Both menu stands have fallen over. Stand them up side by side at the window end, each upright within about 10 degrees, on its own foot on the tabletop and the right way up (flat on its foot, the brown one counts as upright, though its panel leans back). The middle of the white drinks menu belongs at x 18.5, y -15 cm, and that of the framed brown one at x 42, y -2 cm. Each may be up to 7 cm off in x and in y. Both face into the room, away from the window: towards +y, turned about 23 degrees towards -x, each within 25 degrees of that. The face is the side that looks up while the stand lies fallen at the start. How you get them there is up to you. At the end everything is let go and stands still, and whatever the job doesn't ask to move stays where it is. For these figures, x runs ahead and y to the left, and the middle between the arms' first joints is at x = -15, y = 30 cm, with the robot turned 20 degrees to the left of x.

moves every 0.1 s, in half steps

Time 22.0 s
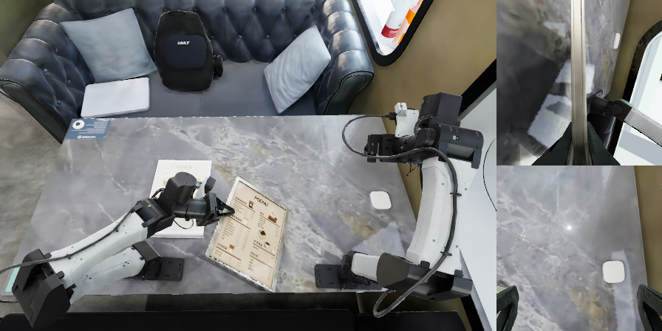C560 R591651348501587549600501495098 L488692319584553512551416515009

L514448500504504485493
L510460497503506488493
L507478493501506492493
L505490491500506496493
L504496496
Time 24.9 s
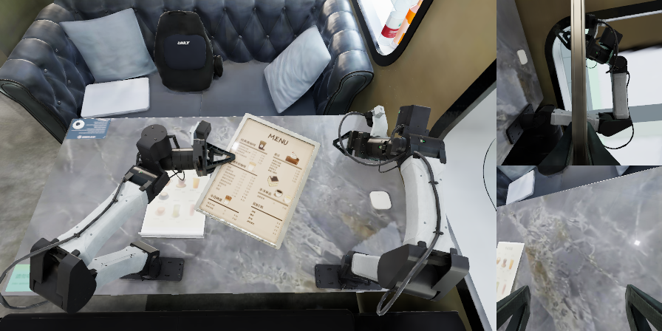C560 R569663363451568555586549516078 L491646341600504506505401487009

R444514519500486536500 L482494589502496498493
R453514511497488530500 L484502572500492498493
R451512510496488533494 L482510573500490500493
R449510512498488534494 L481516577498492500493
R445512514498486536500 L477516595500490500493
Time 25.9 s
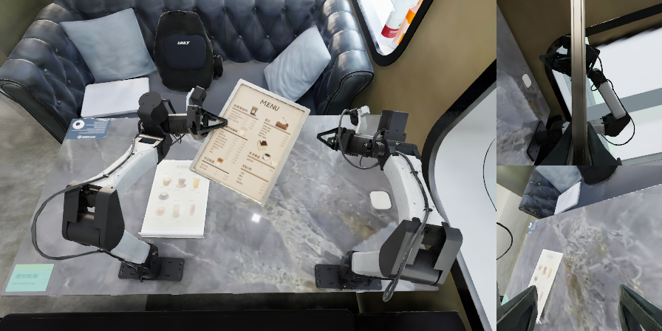C560 R556668371427545552564572528067 L484645368600499502499404473009

R458512501490486531500 L484540584490484499493
R456510505492484533500 L488542590494484499493
R453514507492482537500 L490548602496484498493
R461514496489486529500 L490546584488480499493
R463512494488484532500 L499548583492480497493
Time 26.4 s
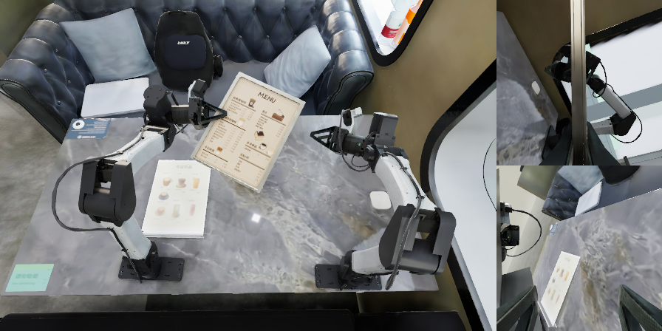C560 R551669375418531548550580533067 L483651380600498500498405468009

R462508500492482533500 L510548585497482494493
R462514500488480536500 L516552591497482494493
R463518494482478536500 L524558582487480493493
R467514492484478532500 L528550569489480493493
R469512490481478530500 L531534559491480493493
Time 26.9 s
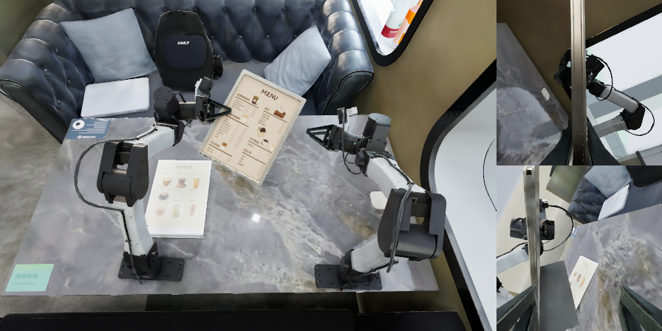C560 R546670378410514542532585542067 L486659390600496496495408460009

R472514487481480526500 L530526553491480491493
R476514487478482521500 L522520550489476491493
R476514485478482521500 L516522551485476492493
R474508487486480520500 L516520551485474492493
R472510485482480522500 L516518551487474491493
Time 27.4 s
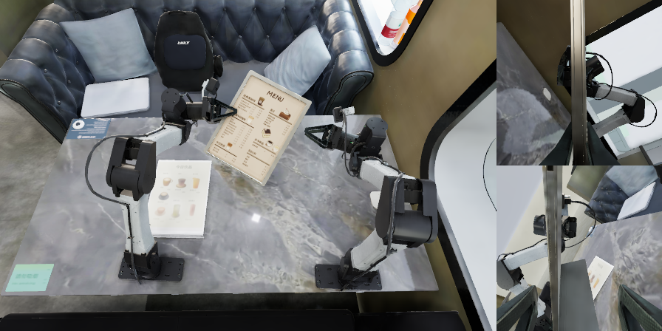C560 R544668378406502534519585549067 L490661391600495493492410457009

R474516485474480521500 L516516549487474491493
R474518485468482520500 L511512547485472492493
R474516487466484518500 L507510545485472492493
R479516490469488512500 L503508546485470492493
R485518494471492507500 L503508546485470492493
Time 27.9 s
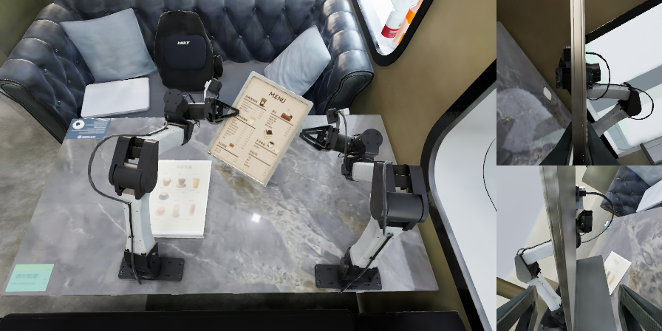C560 R541668377404494526507589546067 L492662391600495492492411456009

R489512495482494504500 L503508548485470492493
R491512495488496503500 L503508548485470492493
R492512497490496501500 L503508546485472492493
R492512497492496501500 L501508542485474494493
R492510497494496501500 L500504538489476493493
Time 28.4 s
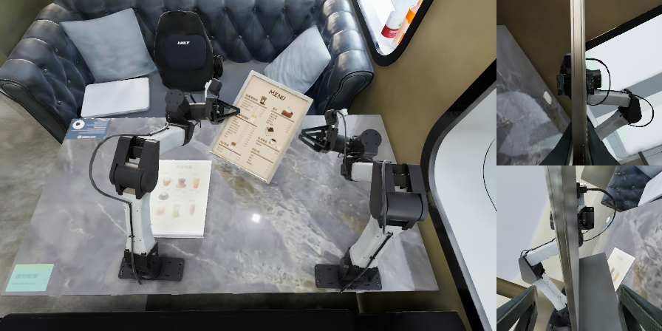C560 R540669376403495524505592539067 L492663394600494497493409460009

R494506497 L499500530493480495493
L499500522495484494493
L498502516498488496493
L499502508498492498493
hold
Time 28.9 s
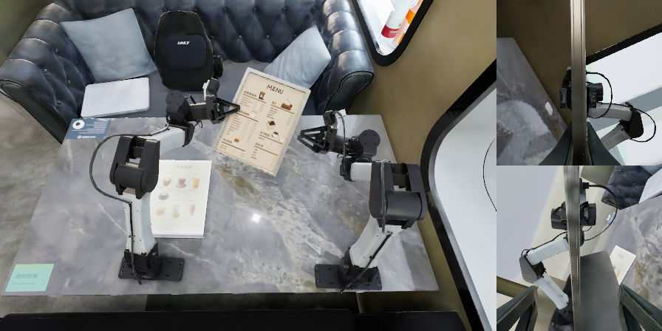C560 R539670376403495524504592538067 L492664398599491506494408462009

hold
L500496496
L500496496
L500496496
L500496496
L500496496
L500496496
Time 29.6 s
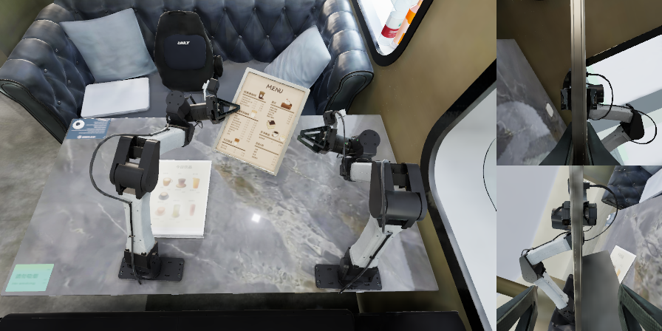C560 R539670376403495524504592538067 L492664398599491507495408462009

L500496496
L500496496
R494498505500500500495 L502496496
R487498510500500500495 L500496496
R472494519498500500490 L500494498
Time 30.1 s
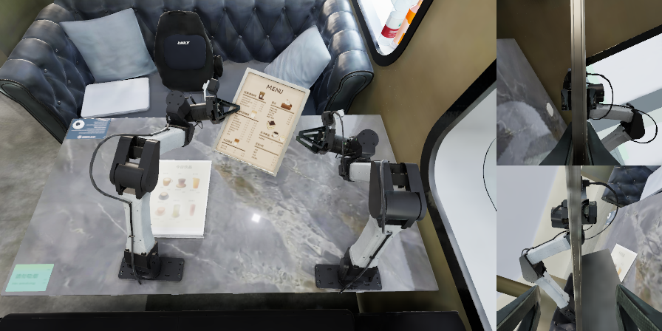C560 R537671376403495522504593536060 L492664398599492506495408462009

R463488528500500500492 L500494498
R471480531508504499500 L500494498
R475476531512506499491 L500494498
R477476531512508499491 L500494500
R475474529512506501495 L500494500
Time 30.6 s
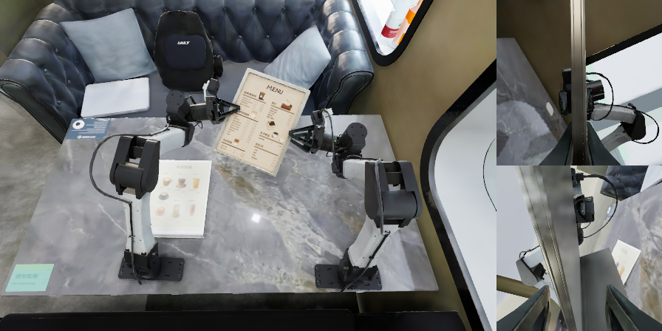C560 R530672378402497520503595532046 L492664397599492506495408462009

R485474526514506500500 L500494500
R489478525510508501492 L500494500
R491480523510508501493 L500494500
R487478524508506501500 L500494500
R487478524508506499500 L500494500
